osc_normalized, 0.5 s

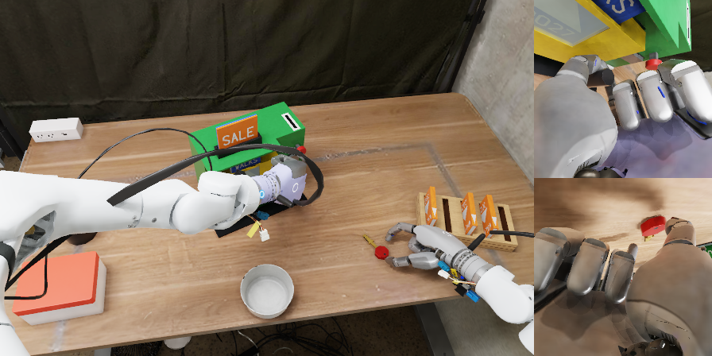R 451 -286 22, 22 56 -80, -93 36 0, 46, tips -68 -132 232, -63 -189 233, -30 -142 132, -9 -145 129, 10 -152 121. L 610 -22 154, 84 18 -50, 20 -98 -1, 0, tips -46 170 207, -49 177 211, -24 157 120, -4 160 116, 15 165 107. Camera 35 94 876, 62 -11 -77, -18 -98 0

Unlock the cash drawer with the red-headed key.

[0.010, 0.055, -0.074, 0.011, -0.002, -0.016, -0.01, 0.000, 0.000, 0.000, 0.000, 0.000, 0.000, 0.000, 0.000, 0.000, 0.000, 0.000, 0.000, 0.000, 0.000, 0.000, 0.001, 0.000, -0.002, 0.000, 0.001, 0.004, 1.00, 0.000, 0.000, 0.000, 0.000, 0.000, 0.000, 0.000, 0.000, 0.000, 0.000, 0.000, 0.000, 0.000, 0.000, 0.000]
